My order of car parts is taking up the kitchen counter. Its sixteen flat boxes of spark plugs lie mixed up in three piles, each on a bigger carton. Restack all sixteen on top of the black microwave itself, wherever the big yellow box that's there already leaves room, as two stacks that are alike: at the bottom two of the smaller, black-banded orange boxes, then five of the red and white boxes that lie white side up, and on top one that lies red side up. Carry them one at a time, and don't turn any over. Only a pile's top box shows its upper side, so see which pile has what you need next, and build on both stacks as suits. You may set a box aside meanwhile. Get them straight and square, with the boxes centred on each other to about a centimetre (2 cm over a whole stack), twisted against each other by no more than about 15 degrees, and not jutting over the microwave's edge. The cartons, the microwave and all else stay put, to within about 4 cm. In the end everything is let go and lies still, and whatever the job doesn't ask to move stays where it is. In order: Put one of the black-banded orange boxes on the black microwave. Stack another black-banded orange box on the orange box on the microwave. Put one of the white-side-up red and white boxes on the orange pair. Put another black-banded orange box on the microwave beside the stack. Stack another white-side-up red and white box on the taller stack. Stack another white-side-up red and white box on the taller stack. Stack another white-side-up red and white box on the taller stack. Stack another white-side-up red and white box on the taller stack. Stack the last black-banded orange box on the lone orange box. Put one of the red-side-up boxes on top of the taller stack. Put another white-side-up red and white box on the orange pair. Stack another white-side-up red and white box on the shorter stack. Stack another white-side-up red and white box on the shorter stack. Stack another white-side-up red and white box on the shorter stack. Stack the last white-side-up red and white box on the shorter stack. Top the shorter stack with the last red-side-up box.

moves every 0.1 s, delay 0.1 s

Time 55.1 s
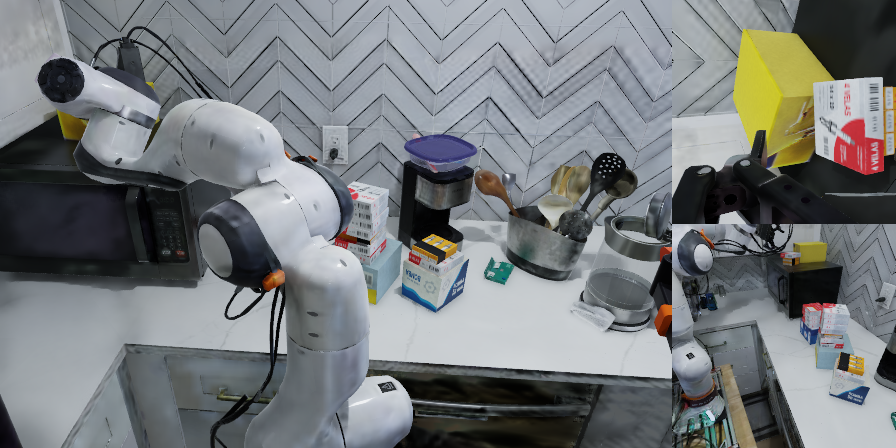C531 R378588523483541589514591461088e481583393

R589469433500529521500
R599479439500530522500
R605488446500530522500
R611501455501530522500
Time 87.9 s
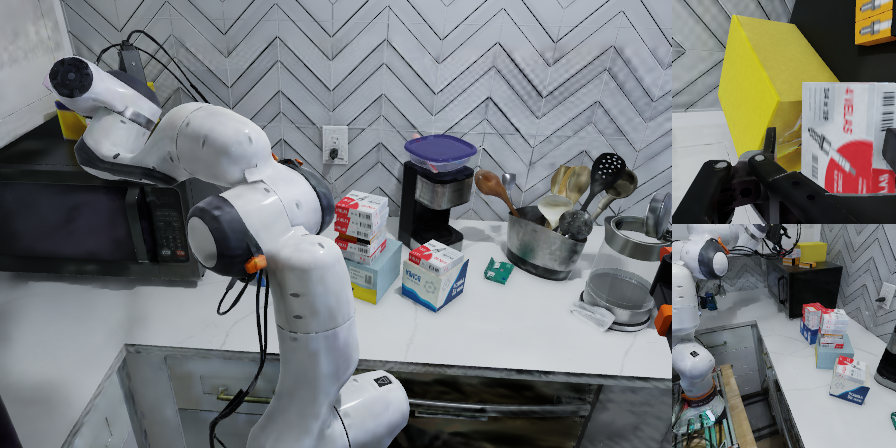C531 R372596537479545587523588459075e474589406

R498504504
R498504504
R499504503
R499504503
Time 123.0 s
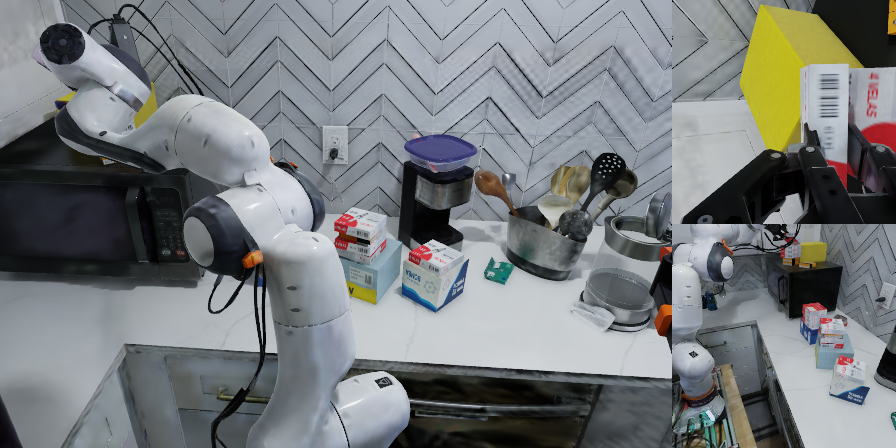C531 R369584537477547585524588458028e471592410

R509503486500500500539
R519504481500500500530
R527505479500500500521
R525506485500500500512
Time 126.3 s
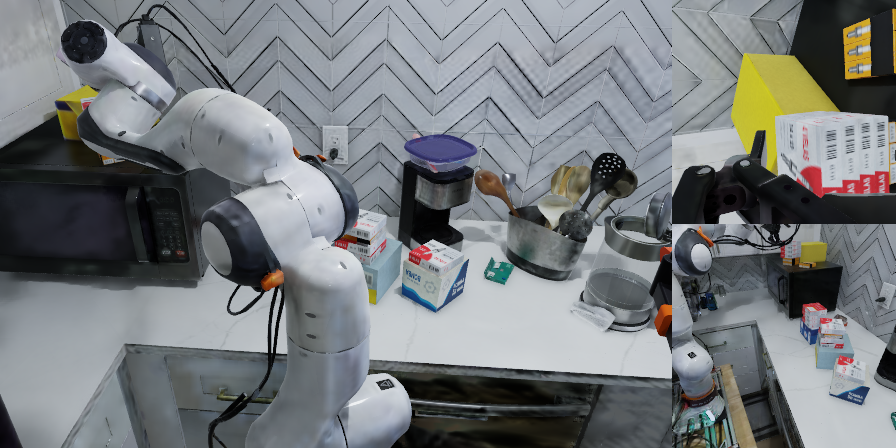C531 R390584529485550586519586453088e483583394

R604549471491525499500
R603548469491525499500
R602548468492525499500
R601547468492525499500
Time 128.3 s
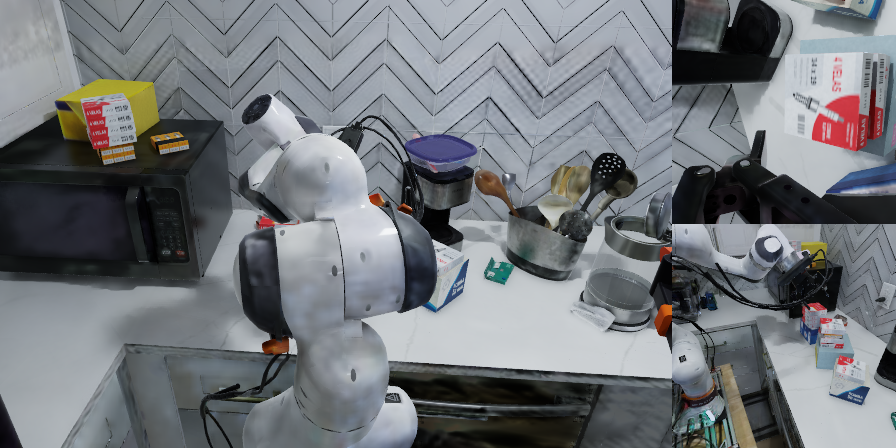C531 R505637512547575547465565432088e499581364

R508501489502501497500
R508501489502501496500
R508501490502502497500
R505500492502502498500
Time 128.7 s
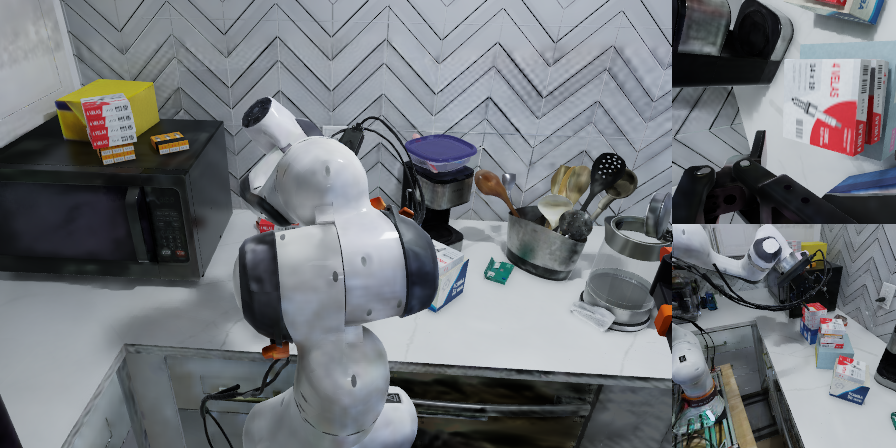C531 R506637510549574547466566433088e499581362

R502500496
hold
hold
R500500502
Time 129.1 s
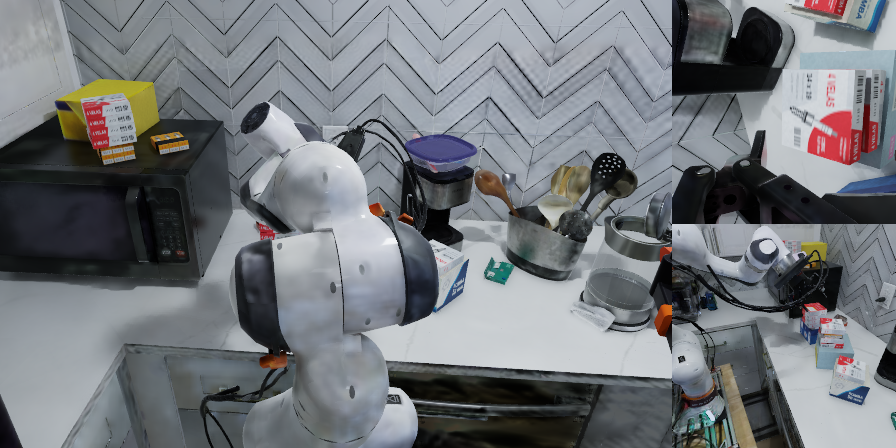C531 R507637508550572548466567434088e498581360

R500500502
R500500502
R500500502
R500500502
R500500502
R500500502
R500500502
R500500502
R500500502
R500499502
R500499502
R500499502
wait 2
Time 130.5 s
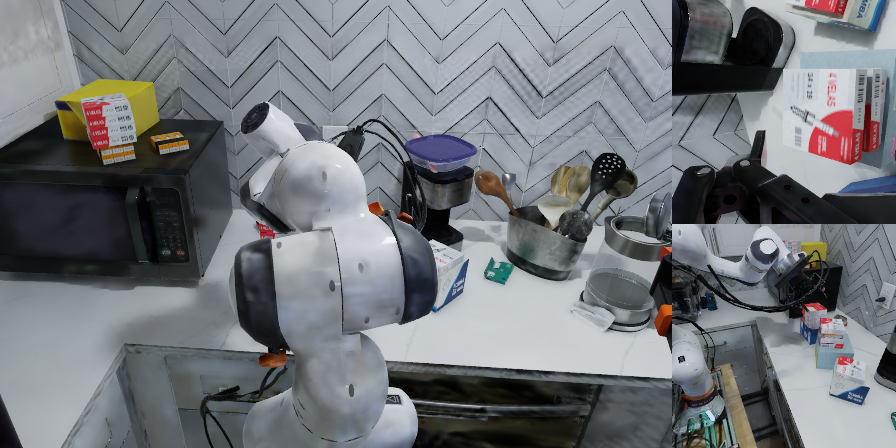C531 R507638509550572548466567434088e498581360

hold
hold
hold
R516505528495500503460
R532510557491500505460
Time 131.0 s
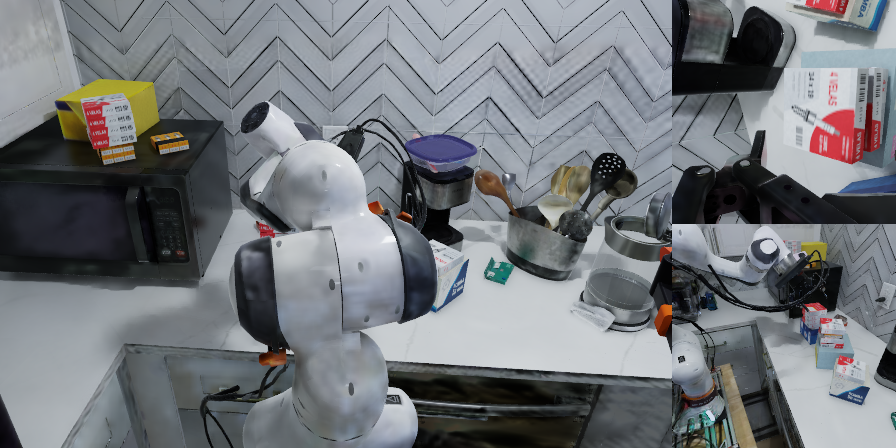C531 R507637509550572547466567434087e498581362

R541518576487500507460
R543525586485500509460
R534531581486499508460
R526532573489498506467
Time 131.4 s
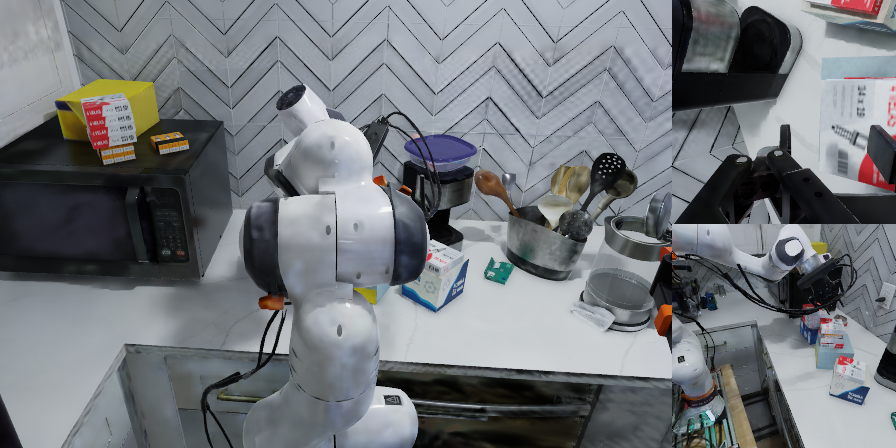C531 R520642526546580539460558429052e498580380

R516535556493498504476
R509537541496498502486
R501530522497498502495
R496523508498498502500
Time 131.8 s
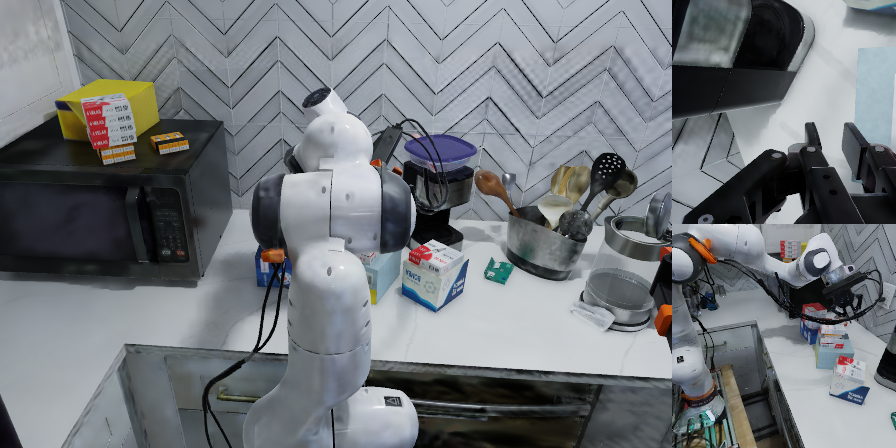C531 R527654541544584533458551425023e498583400

R490510493
R486502483
R483499476
R479498470
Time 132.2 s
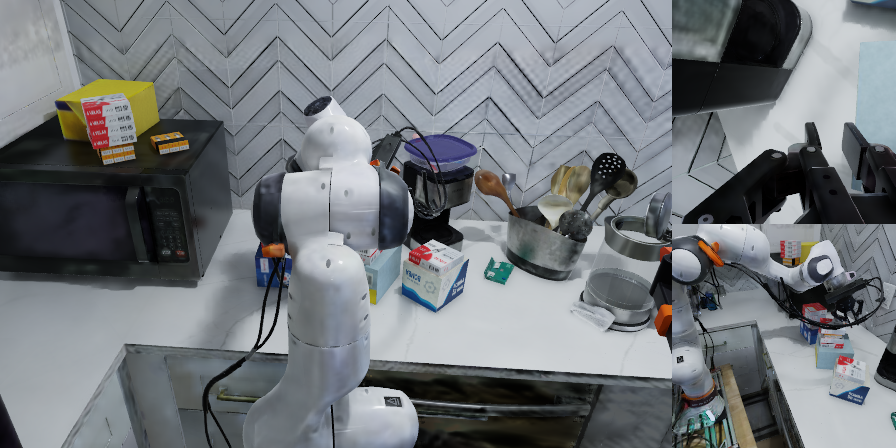C531 R527658543543584532459550424023e497584403

R479496468
R480496468
R485496473
R488497478
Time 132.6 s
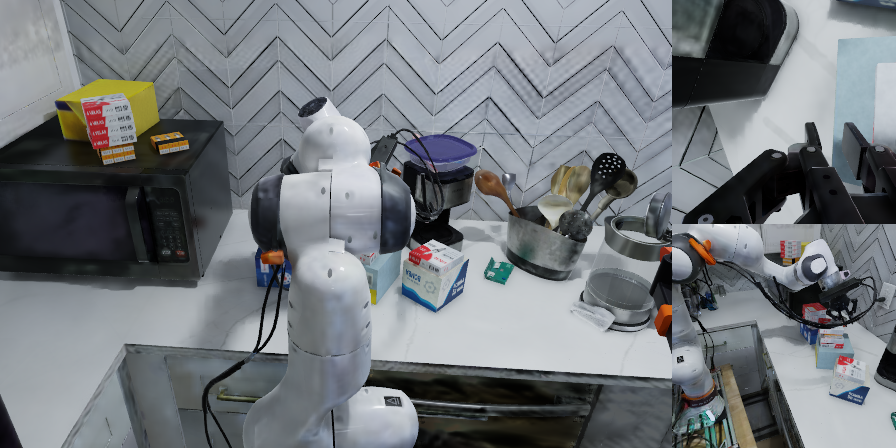C531 R523657538542585532458550424023e497583398

R490482481504499498506
R491468483509499495506
R478462461517499491519
R465463437523499489514
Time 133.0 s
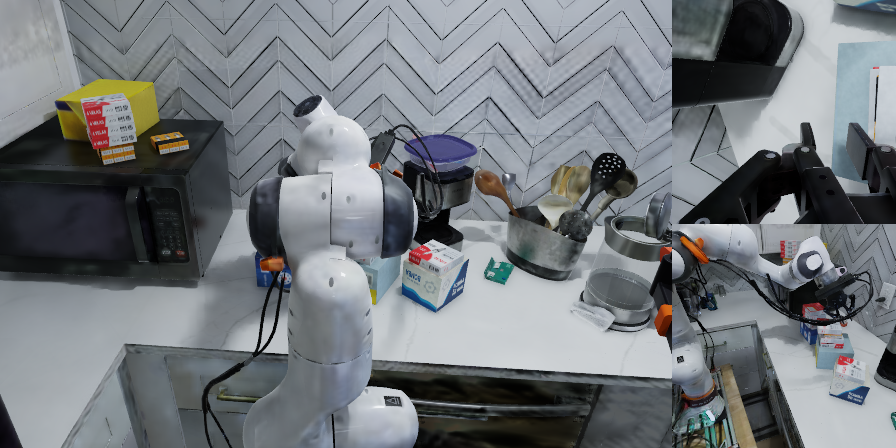C531 R522652536545581537461555427030e497582392

R457476420526499488524
R456487411527499488515
R465507418527499488514
R475523429526499487508
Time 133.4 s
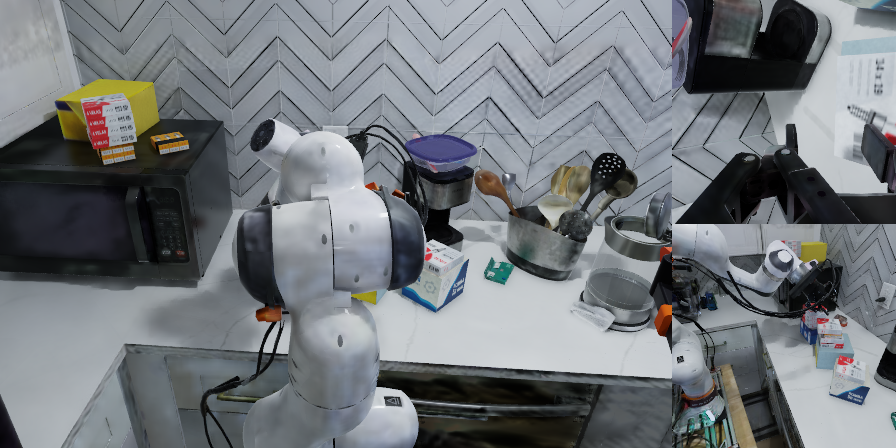C531 R511643521556562556470577444053e496580372

R487537447524499488500
R494544462522499489500
R503542481519499492500
R509537495516500493500
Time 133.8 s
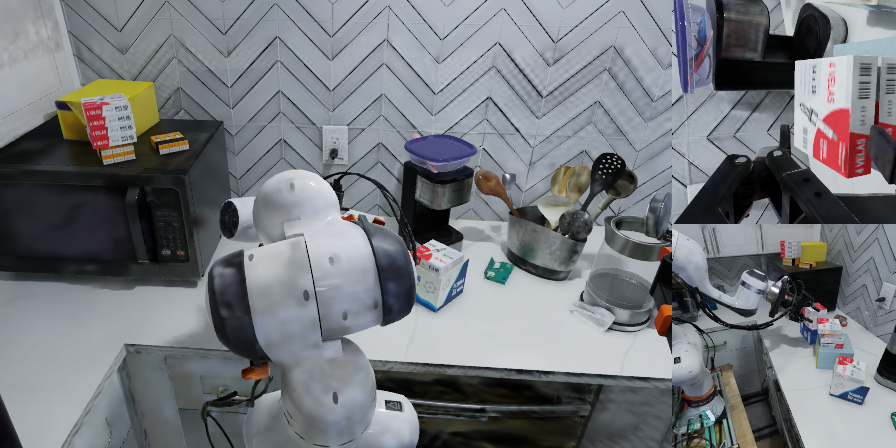C531 R505652508562538569483592465057e492582358

R514522507512501495500
R515511516509501495500
R513503519506501497492
R511497519504501498492
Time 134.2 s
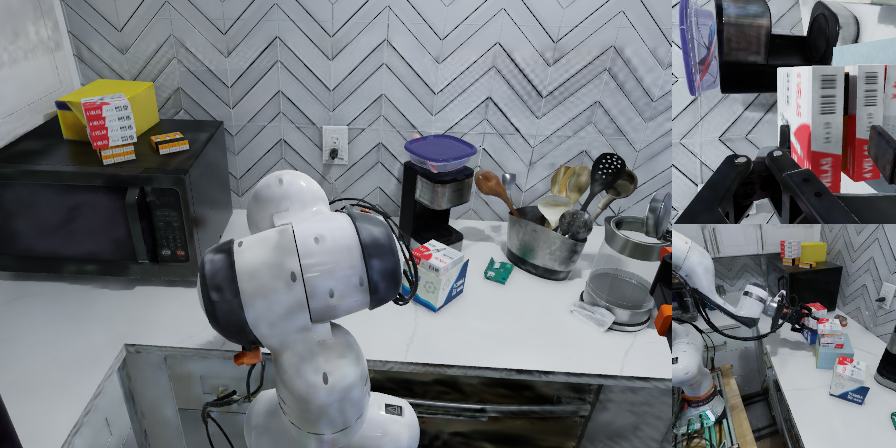C531 R508660510563526573488596476057e489581363

R507496514502501499460
R504495508501501499460
R502494503501501499460
R501493499501501499462
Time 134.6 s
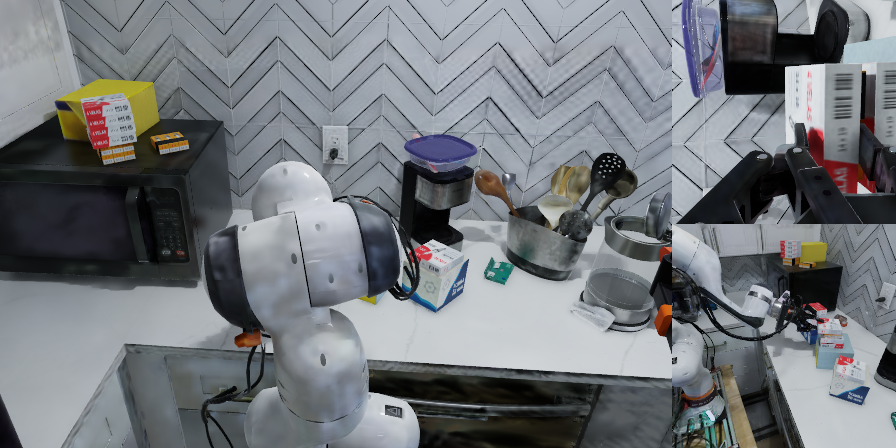C531 R510659514563525573488597478033e489581368

R501489497501501498471
R501486496501501498472
R500476494500501498472
R500467492
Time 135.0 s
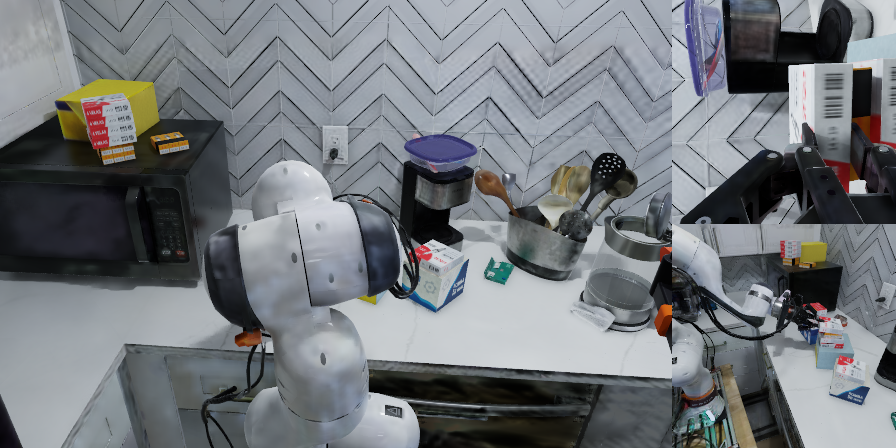C531 R510658514563525574487597478027e489581368

R499456489
R498449487500500499475
R498459488500499499475
R499471489500499499475
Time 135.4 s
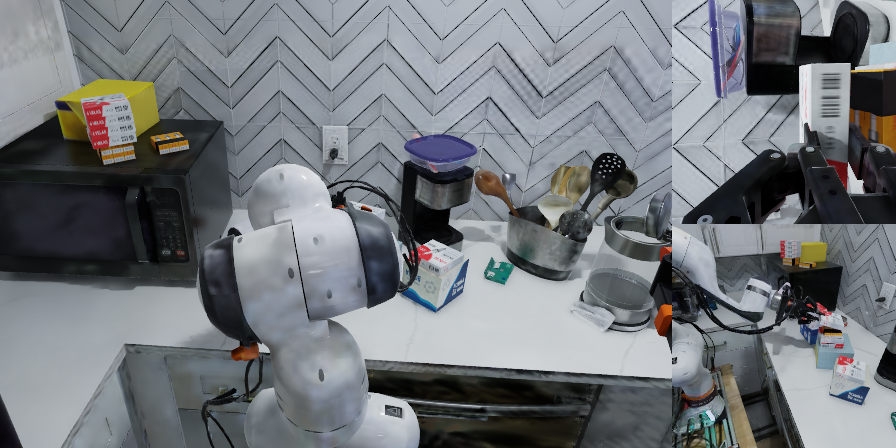C531 R509648514564524573488597479024e489581363

R499485491
R500493492
R500496493
R500496493
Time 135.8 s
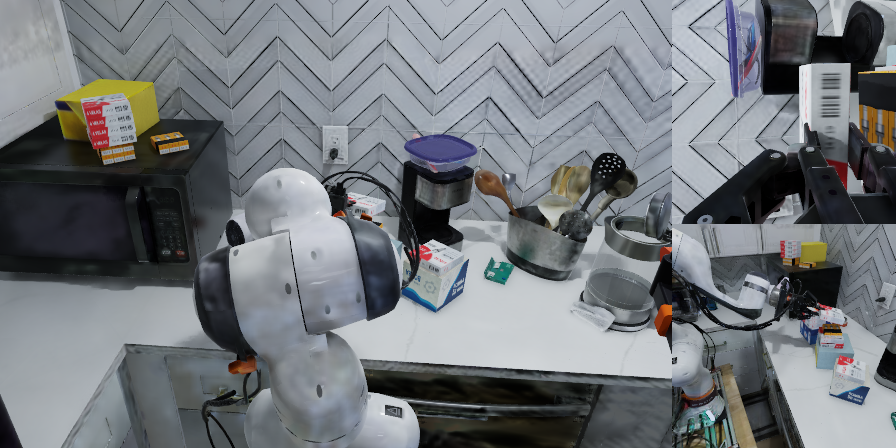C531 R509644513564523573489597480024e489582360

R499496493
R499496493
R499498495
R500500496
